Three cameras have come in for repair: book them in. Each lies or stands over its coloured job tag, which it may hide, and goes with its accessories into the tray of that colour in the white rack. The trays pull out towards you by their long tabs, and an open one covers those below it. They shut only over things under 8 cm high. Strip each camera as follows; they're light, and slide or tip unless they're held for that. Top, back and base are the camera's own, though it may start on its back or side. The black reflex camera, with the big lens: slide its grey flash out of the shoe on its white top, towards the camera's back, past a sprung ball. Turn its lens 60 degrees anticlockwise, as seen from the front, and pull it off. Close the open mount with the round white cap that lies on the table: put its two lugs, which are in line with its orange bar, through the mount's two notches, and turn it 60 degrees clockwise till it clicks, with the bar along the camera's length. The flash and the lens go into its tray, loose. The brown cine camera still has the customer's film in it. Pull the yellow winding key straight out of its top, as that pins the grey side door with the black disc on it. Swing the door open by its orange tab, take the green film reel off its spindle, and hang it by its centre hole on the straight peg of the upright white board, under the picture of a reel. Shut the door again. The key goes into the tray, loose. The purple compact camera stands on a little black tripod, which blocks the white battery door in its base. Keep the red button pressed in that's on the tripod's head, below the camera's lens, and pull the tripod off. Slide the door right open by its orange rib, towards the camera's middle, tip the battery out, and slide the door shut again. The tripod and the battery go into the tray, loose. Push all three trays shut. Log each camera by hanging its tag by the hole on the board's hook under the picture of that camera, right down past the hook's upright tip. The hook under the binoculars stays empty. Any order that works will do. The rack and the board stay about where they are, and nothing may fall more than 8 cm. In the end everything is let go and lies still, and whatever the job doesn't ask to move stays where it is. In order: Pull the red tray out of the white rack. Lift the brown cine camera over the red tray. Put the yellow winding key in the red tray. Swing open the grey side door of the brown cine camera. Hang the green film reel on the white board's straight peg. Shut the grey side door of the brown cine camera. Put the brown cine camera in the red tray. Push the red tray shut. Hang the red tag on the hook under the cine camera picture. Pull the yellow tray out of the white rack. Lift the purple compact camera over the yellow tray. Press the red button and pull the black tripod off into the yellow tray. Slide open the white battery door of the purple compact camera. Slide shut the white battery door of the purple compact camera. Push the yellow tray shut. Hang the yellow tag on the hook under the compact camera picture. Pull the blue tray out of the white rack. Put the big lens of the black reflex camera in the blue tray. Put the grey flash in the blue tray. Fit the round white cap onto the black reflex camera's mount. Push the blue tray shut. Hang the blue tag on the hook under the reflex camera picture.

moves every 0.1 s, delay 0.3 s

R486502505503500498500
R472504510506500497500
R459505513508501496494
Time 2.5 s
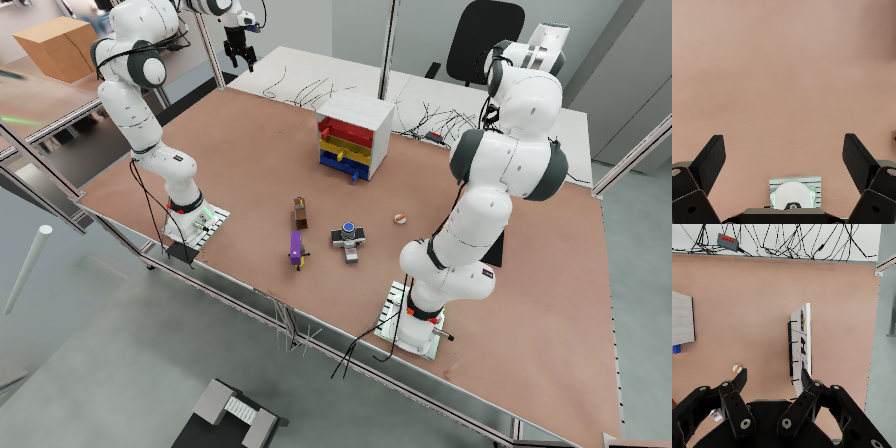C553 R646665468503600500589497455087e586602364 L395657575498600497587500451088e345600469

R450505510507501497494
R447504507506501497495
R462501501505501497500
R465502501505502497500
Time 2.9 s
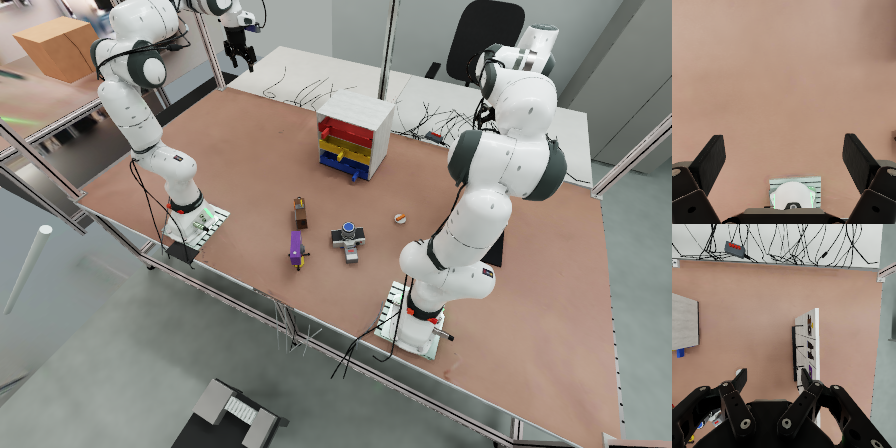C553 R637667474505600505589498455082e584602362 L395657575498600497587500451088e345600469

R465503502504502497500
R460504505504502496500
R468503504503501496500
R467502504503501496494
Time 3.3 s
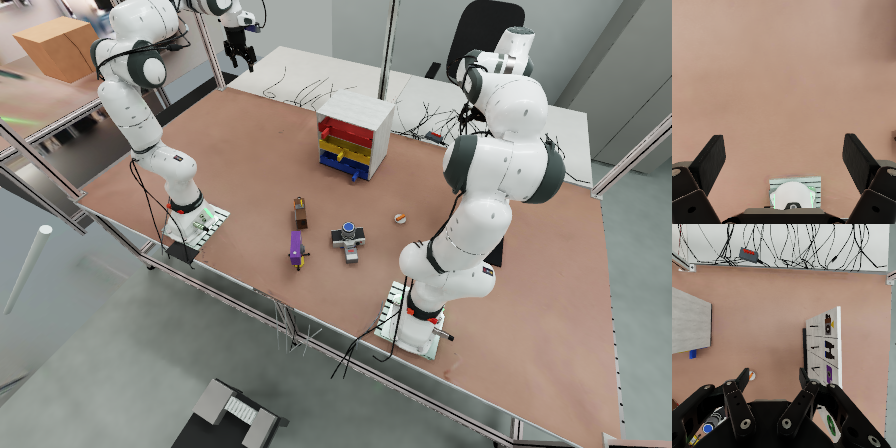C553 R626668477506599509590499455082e581600358 L395657575498600497587500451088e345600469

R466502505504502496494
R462503507504502496494
R470502504503502496500
R468502504503501496500
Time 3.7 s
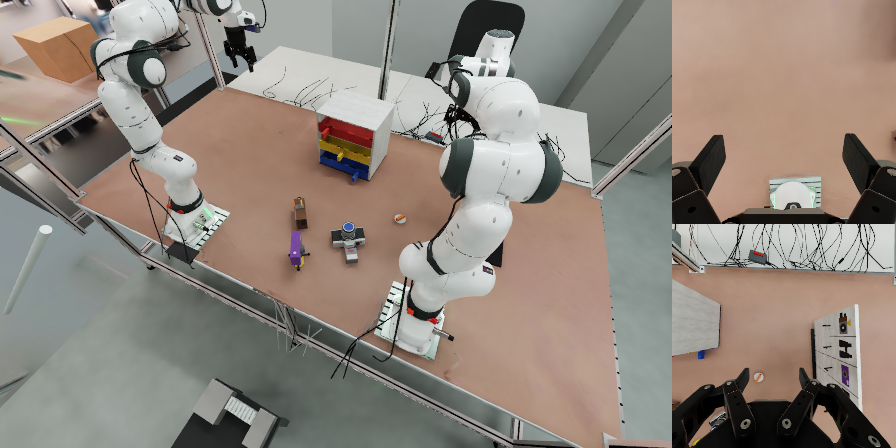C553 R615670481506599511589499455079e579600357 L395657575498600497587500451088e345600469

R467502505503501496500
R463502507504502496500
R471501504503502497500
R470502505503502497494
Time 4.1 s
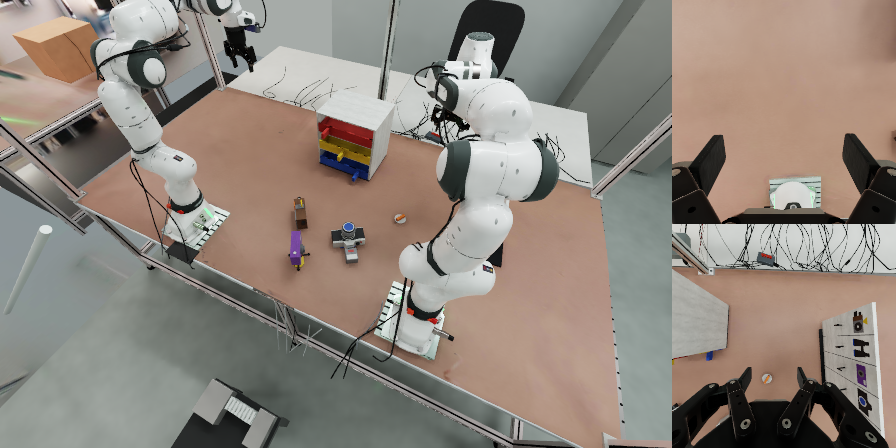C553 R602672485508599514589499455076e577600356 L395657575498600497587500451088e345600469

R469502507504501496494
R464504510504501496494
R471503508503501496500
R469504509503502497500
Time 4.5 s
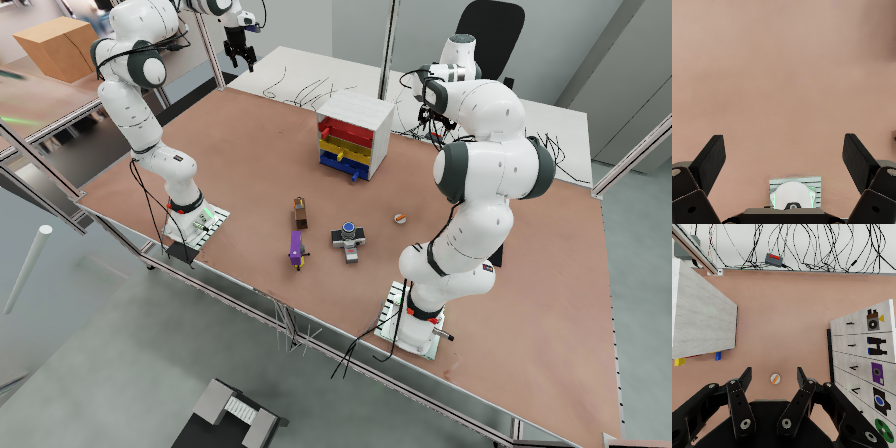C553 R592673487508598516589499455073e575600357 L395657575498600497587500451088e345600469

R468505513503502497500
R464507516504502497500
R472506514503501497500
R470506515503501497493
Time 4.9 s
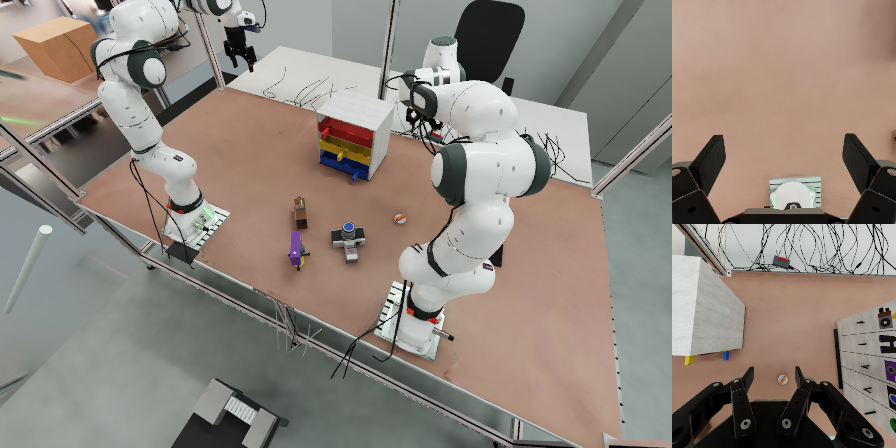C553 R580674490510598518589499455070e574600357 L395657575498600497587500451088e345600469

R468505517503501497493
R463505519503502497493
R470503518503502498500
R468502520503501498500
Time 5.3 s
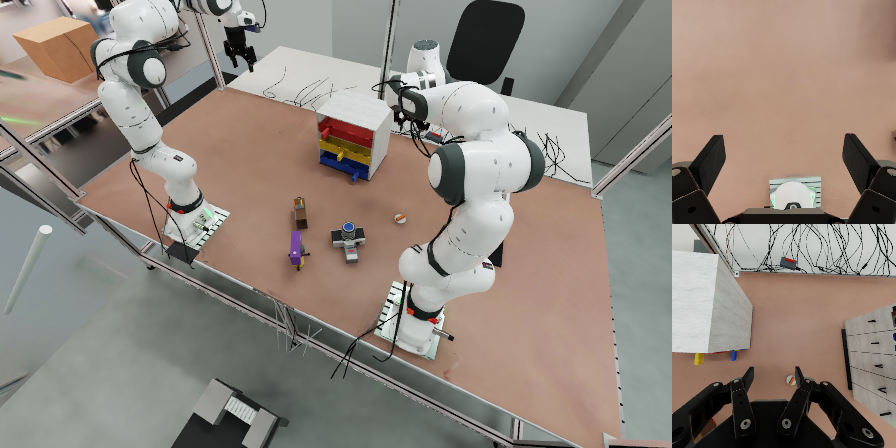C553 R570677492511597520589499455067e573600359 L395657575498600497587500451088e345600469

R467502522503501498500
R462503524504501497500
R469502521503501498500
R467503522503501498494
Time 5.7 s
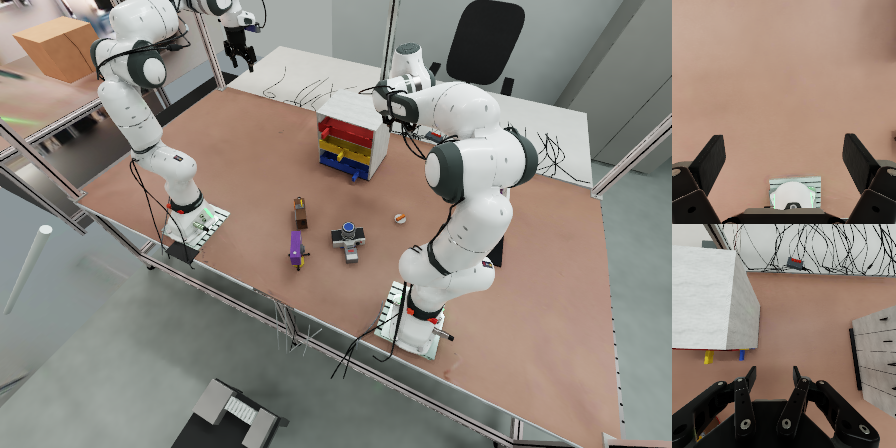C553 R559679496513597522589499455063e572601363 L395657575498600497587500451088e345600469

R466503523503502498494
R461503525504502498494
R468502521503502498500
R466503522503501498500
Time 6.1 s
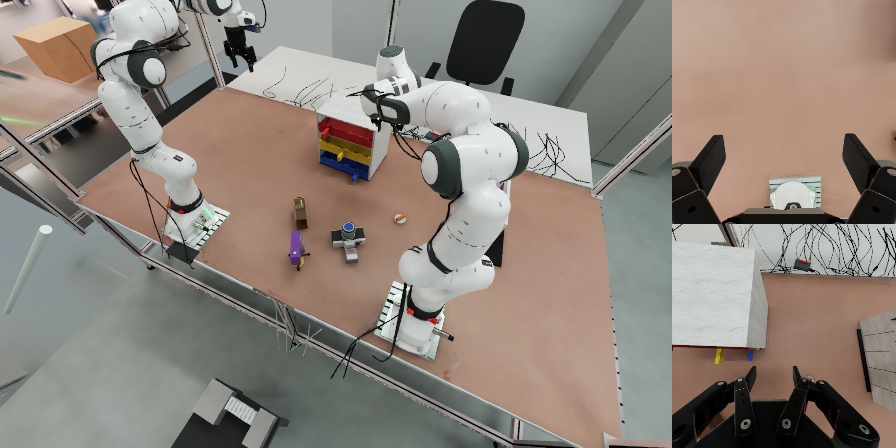C553 R549681499514596524589498455060e570603367 L395657575498600497587500451088e345600469

R465503523503501498500
R460504524504502498500
R468502520503502499500
R466503520503502499494
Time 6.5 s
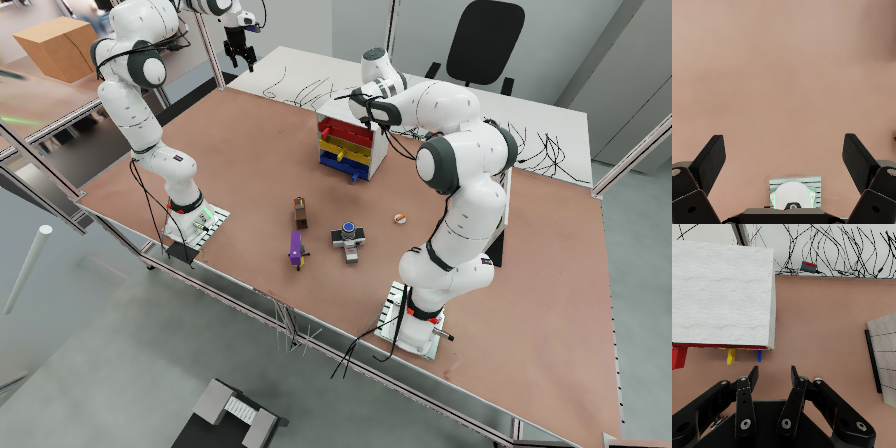C553 R538683503515595526589498454057e569605373 L395657575498600497587500451088e345600469

R466503522503502498494
R461504523503502498494
R468503519502502498500
R466504520502502498500
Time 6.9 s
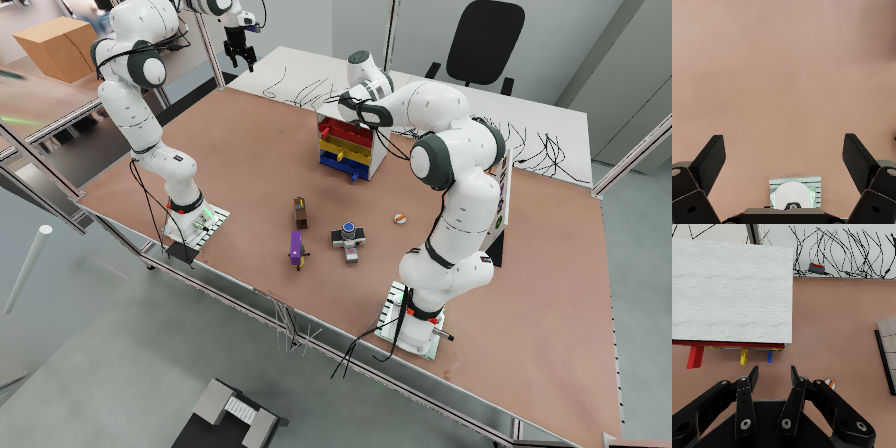C553 R527685507515595529589499454054e566608379 L395657575498600497587500451088e345600469

R466504522503502498500
R461505524503502497500
R469504520502502498500
R467505521503502498500
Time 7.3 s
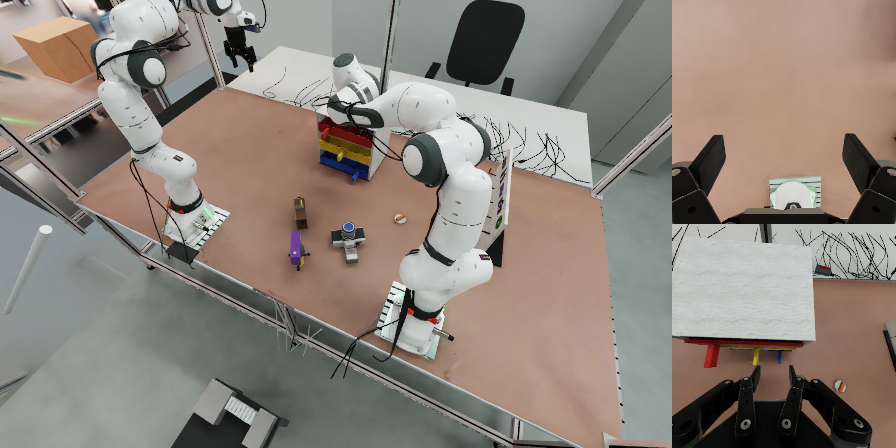C553 R517688511516594531589500454051e563611385 L395657575498600497587500451088e345600469

R466506523503502498500
R462506525504502497500
R469504521503502498500
R468507523504503498500
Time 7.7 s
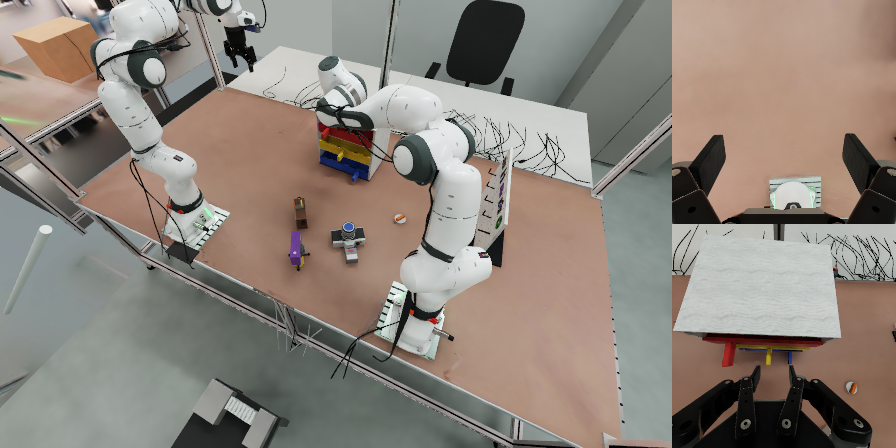C553 R506690515517593533589500455051e558617391 L395657575498600497587500451088e345600469

R468508525505503497500
R465509527506503497500
R471507523505503497500
R473513525506503497500
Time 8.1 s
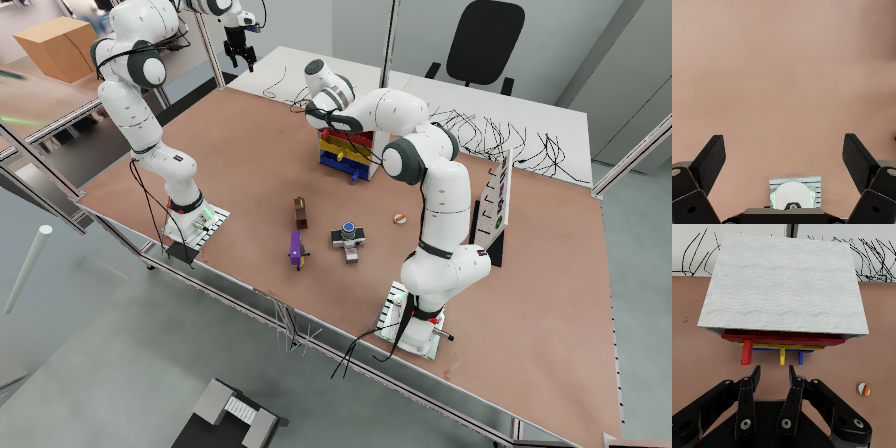C553 R495693520518592535589500455051e552624397 L395657575498600497587500451088e345600469

R477515527508503496500
R483513525507503496500
R491515523506502497500
R498515521504502498500
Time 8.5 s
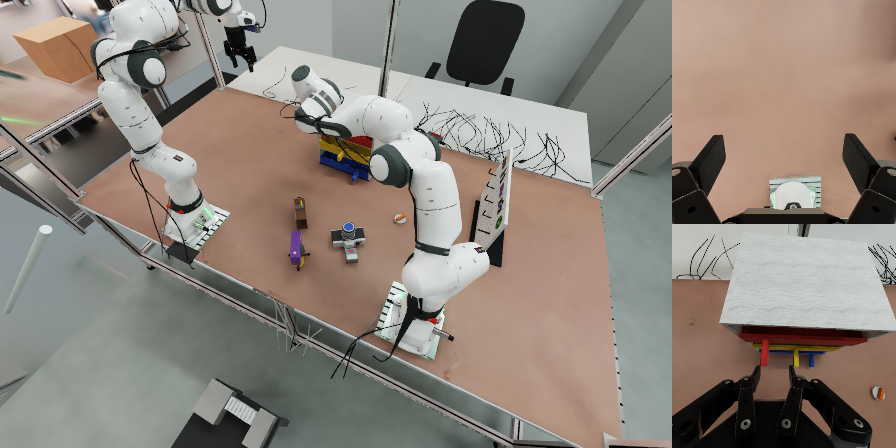C553 R486697524520590539589500454051e545632402 L395657575498600497587500451088e345600469

R504512519503502499500
R505509518503502500500
R504507516503501500500
R503506515503501500500
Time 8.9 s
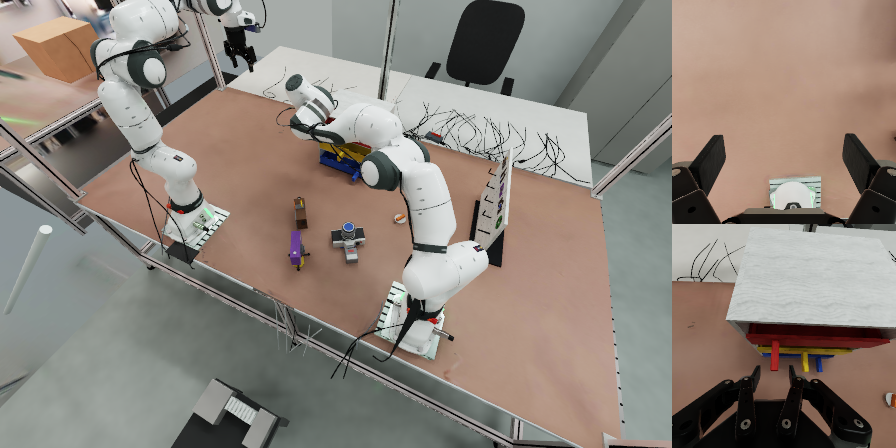C553 R482704529523588542589499454051e541639405 L395657575498600497587500451088e345600469

R503505514503501500500
R502504513503501500500
R502504513503501500500
R502504513
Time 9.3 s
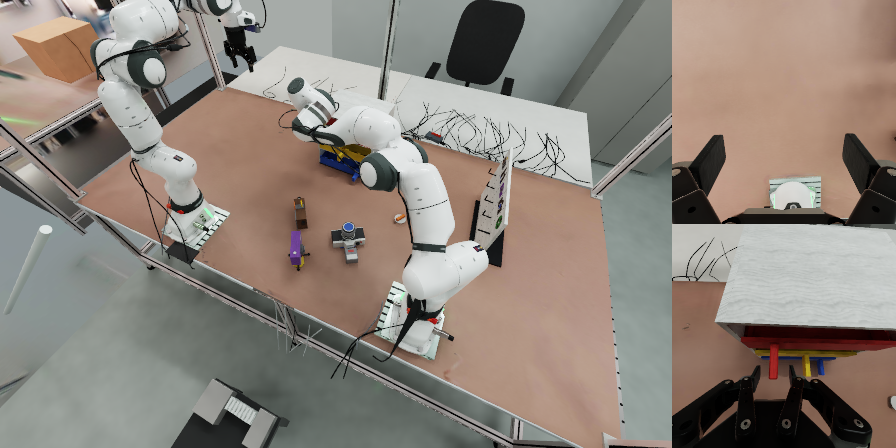C553 R484708531524588542588499453051e540642406 L395657575498600497587500451088e345600469

R502503513503500500500
R502501512503500500500
R502498510
R502497509
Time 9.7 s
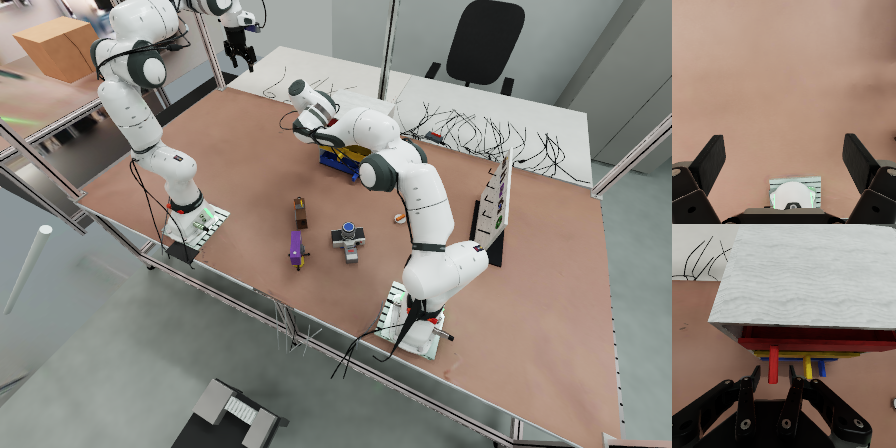C553 R484710532524588542588499453051e540643407 L395657575498600497587500451088e345600469

R501496509
R501496509
R501497507
R500499505
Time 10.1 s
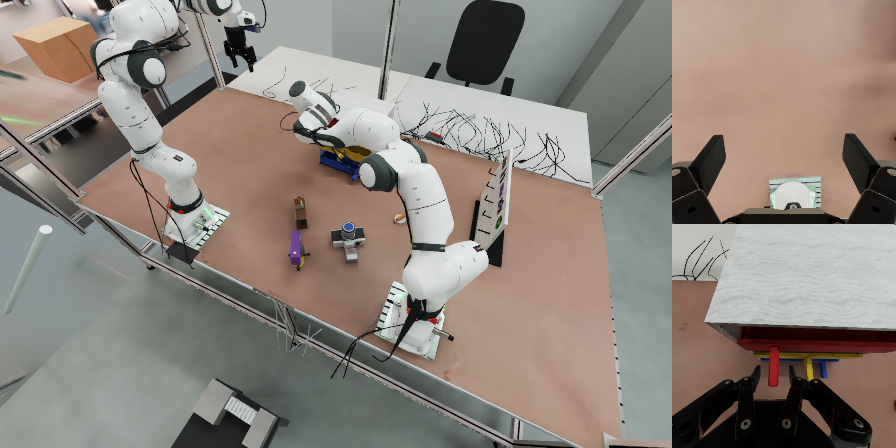C553 R484711533524588542588499453051e540644407 L395657575498600497587500451088e345600469

R499501503
hold
hold
hold
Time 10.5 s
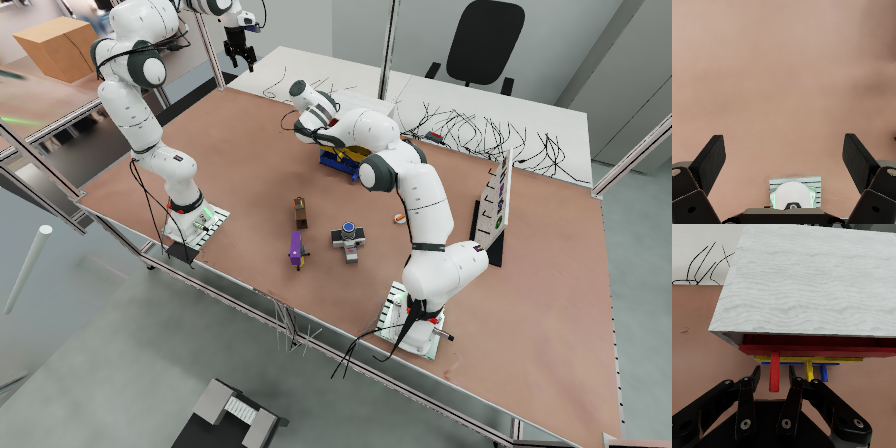C553 R485710535524587544588499453051e540645408 L395657575498600497587500451088e345600469

R499499498
R499499498
R499499498
hold
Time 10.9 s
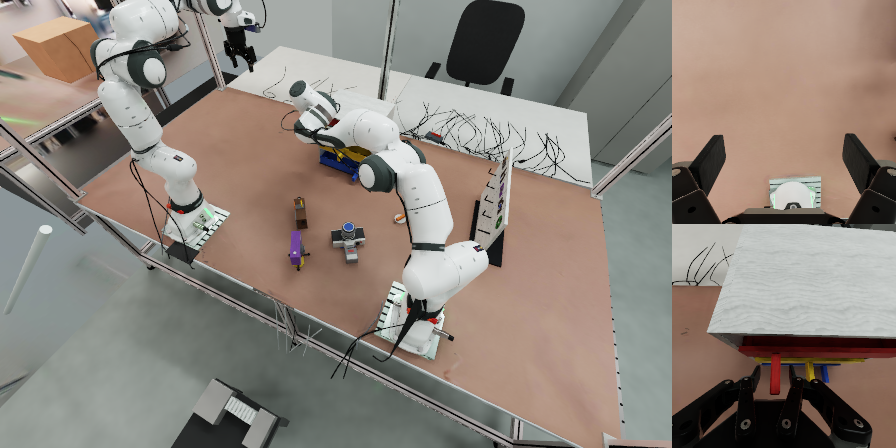C553 R485710535524587544588500453051e540645408 L395657575498600497587500451088e345600469

hold
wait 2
R501499499500501500460
R501499499500501500460
R501499499500500500460
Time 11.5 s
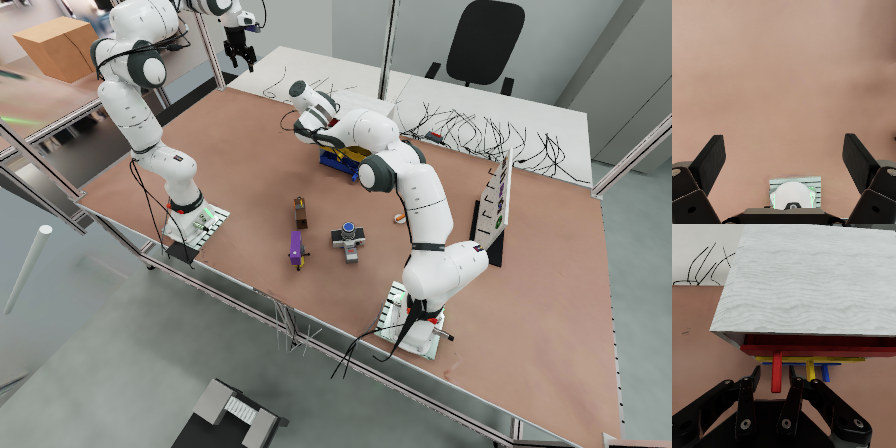C553 R484710535523587544588500453051e540645408 L395657575498600497587500451088e345600469

R501499499500500500466
R499499500500499500483
R498499501500499501484
R498499501500499501484
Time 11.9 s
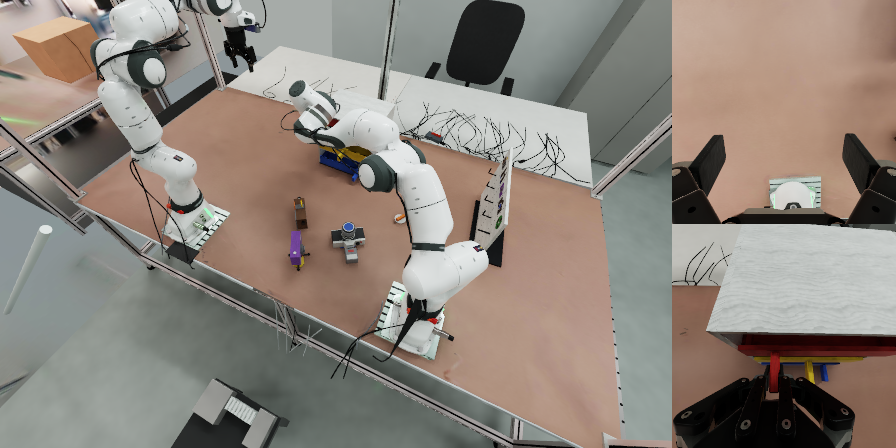C553 R485710535524587544588499452016e540645408 L395657575498600497587500451088e345600469

R498499501500499501484
R498499501
R498499501
R498499501
R498499501
R494499493
R489499485
R482499472
R475499459
R475499458
R472499452
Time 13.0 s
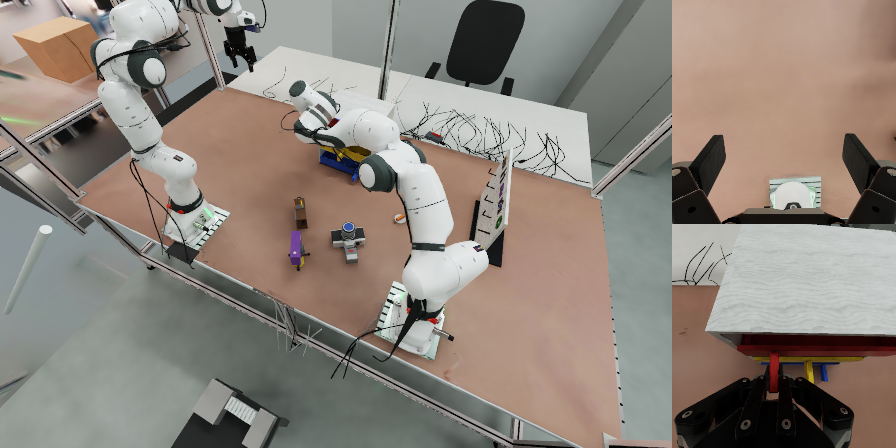C553 R485710534524587544588500452016e540644407 L395657575498600497587500451088e345600469

R470499449
R473499455
R472499453
R471499452
